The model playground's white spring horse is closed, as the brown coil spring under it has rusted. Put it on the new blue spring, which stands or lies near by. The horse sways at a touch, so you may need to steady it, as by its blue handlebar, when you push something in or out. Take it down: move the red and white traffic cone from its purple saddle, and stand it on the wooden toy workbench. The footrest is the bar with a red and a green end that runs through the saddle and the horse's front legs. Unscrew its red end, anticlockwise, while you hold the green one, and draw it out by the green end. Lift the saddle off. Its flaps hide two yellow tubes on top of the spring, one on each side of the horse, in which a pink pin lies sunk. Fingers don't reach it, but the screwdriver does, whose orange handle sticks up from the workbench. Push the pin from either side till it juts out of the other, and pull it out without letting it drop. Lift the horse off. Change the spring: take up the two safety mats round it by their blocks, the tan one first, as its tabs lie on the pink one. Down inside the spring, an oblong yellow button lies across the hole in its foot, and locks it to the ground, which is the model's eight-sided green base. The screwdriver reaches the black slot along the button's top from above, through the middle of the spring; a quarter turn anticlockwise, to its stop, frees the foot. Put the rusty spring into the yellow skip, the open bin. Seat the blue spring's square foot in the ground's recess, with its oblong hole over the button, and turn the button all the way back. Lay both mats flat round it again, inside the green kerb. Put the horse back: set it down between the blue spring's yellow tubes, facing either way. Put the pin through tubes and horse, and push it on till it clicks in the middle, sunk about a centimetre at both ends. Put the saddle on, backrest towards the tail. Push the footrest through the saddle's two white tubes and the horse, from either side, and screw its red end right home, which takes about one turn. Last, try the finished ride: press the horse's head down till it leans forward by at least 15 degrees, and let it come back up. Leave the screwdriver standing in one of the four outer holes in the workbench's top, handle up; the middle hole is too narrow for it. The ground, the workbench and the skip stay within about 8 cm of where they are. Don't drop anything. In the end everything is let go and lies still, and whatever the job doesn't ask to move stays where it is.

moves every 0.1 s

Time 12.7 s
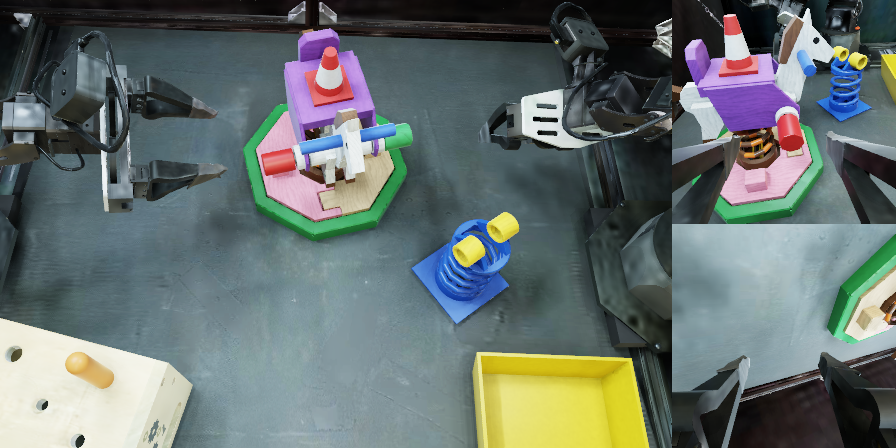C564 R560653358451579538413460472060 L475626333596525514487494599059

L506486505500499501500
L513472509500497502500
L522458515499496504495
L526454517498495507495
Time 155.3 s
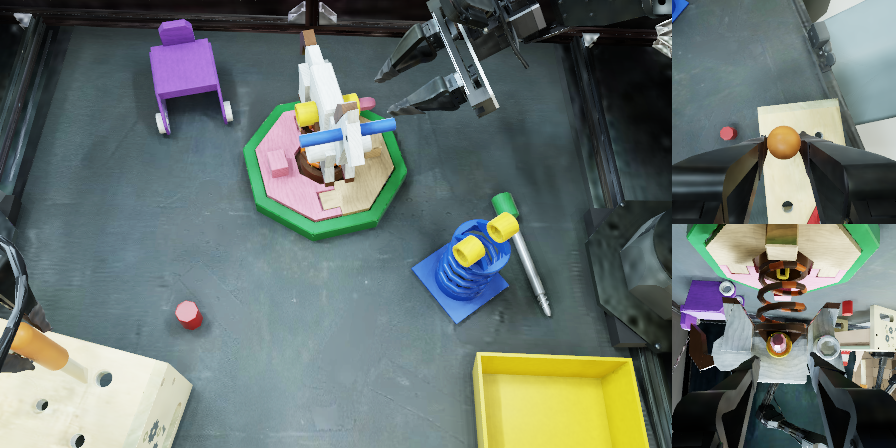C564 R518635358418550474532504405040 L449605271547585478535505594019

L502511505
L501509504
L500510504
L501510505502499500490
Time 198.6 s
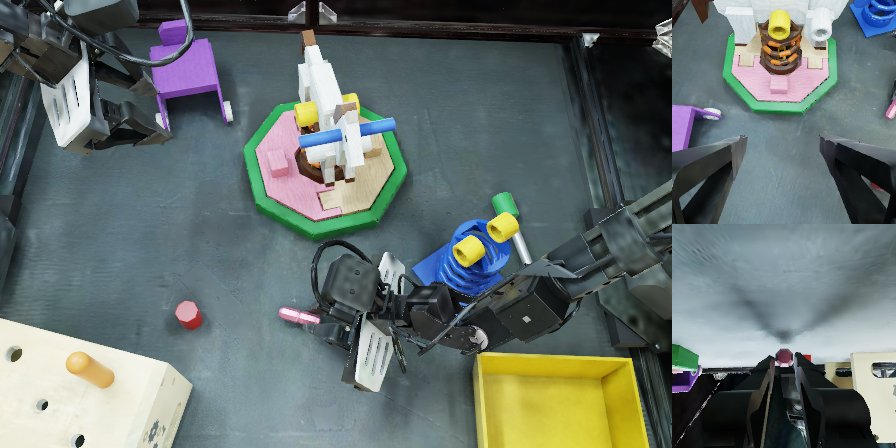C564 R497667298423562514480498402014 L460623338562576516470504595049

R504509500
R506510500501500497490
R505508500
R503506500
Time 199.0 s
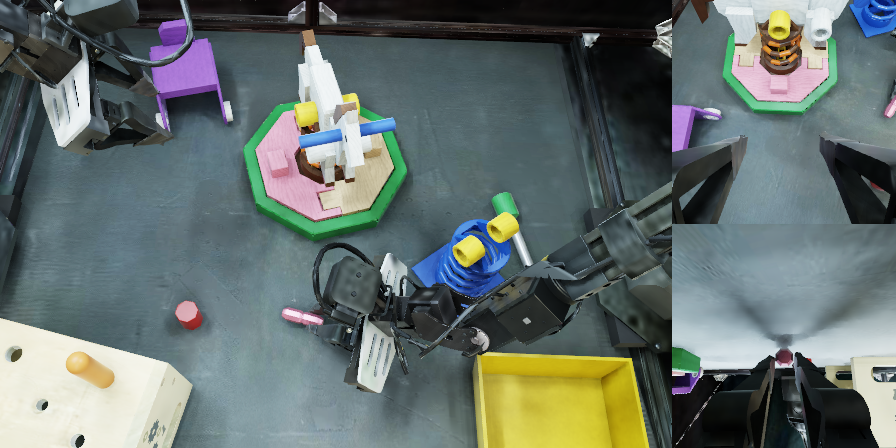C564 R498668298423563515480499402014 L460623338562576516470504595049

R502506500
R502505500
R502505500
R502505500
R502505500
R502505500
R501505500
R501505500
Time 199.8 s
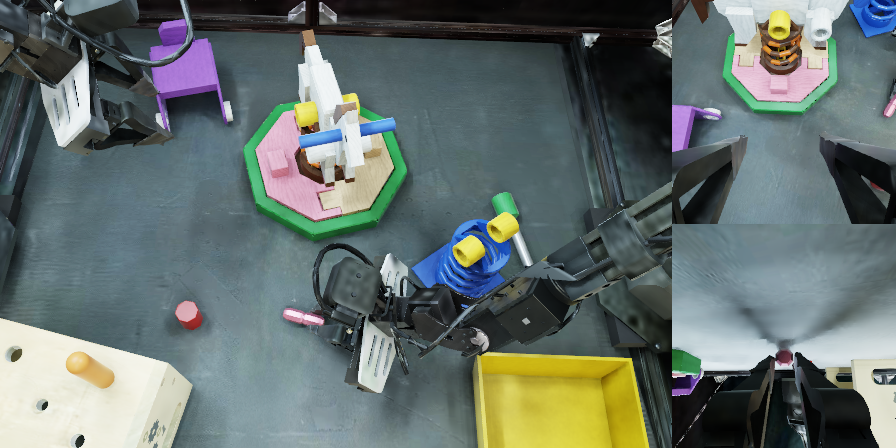C564 R498669298424563515480499402014 L460623338562576516470504595049

R500503500
R501502500
R501502500
R500502500
hold
hold
R500502500
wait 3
R500500500
hold
hold
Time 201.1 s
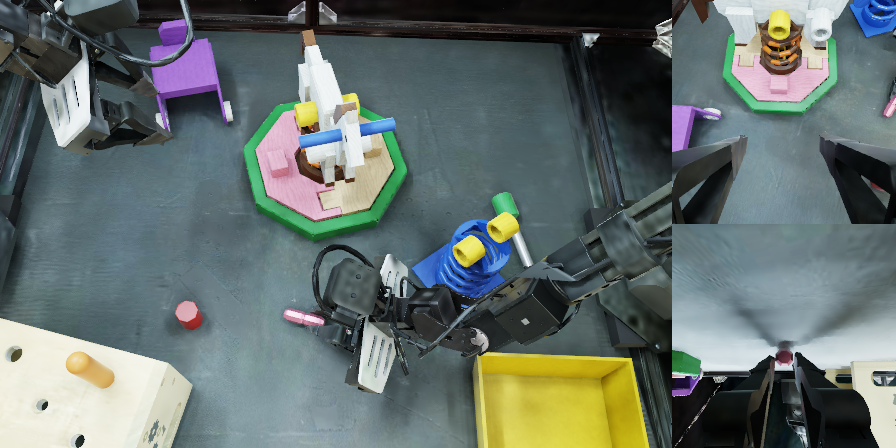C564 R498669298424564515480499402014 L460623338562576516470504595049

hold
R500501500500500500525
R500501500500500500525
R500499500500500500520
R499498500
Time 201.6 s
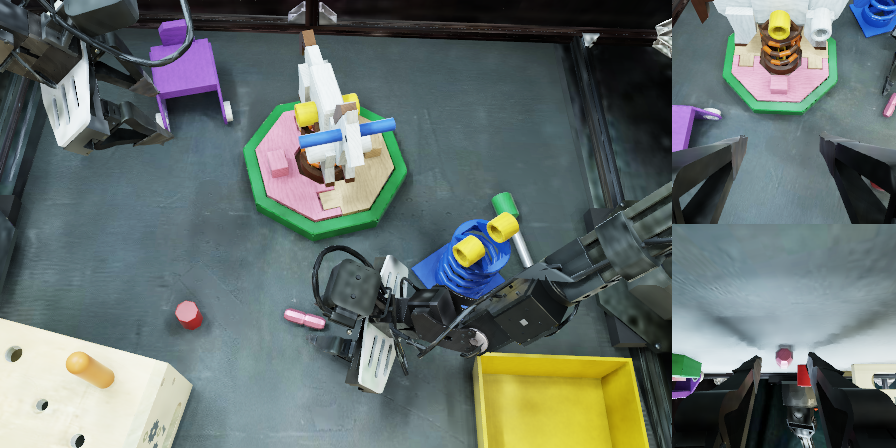C564 R498670298425564515480499402038 L460623338562576516470504595049

R499497500
R499497500
R498497500
R508485497
R518474495
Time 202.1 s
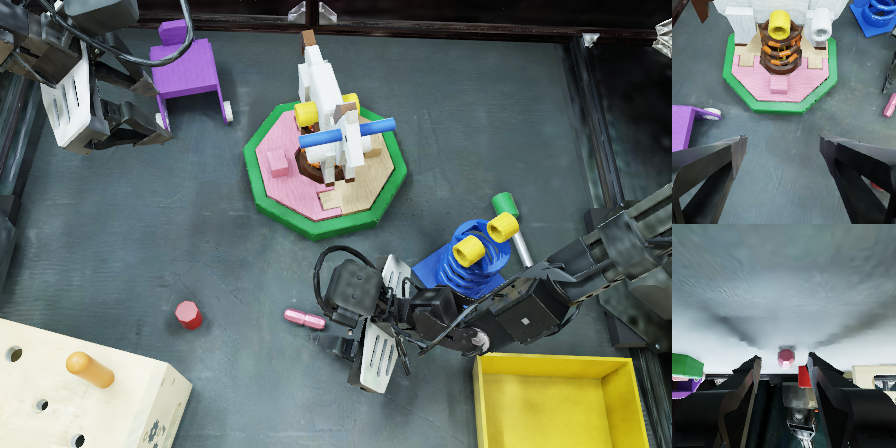C564 R499670299426565516480500402038 L460623338562576516470504595049

R520458490495499504500
R516449488491499507500
R505441488487498510500
R497437487483497512500
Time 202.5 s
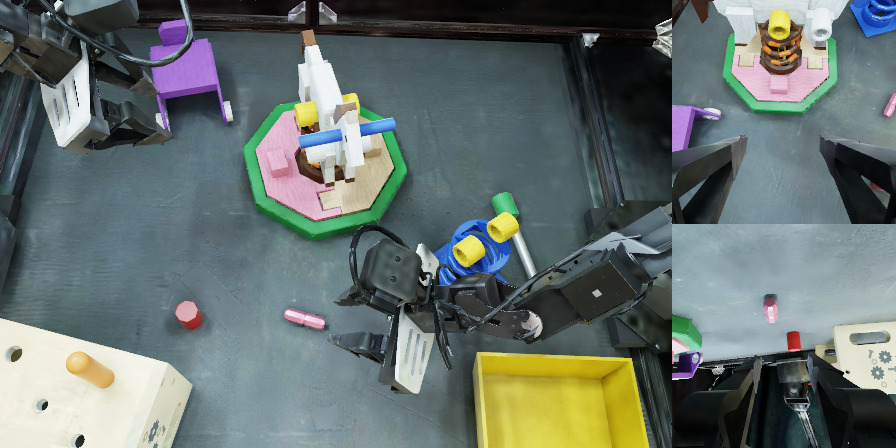C564 R504653293420560507483488402038 L460623338562576516470504595049

R492433487481496513500
R489431490481496512500
R487428492481495512500
R485424491481495512500
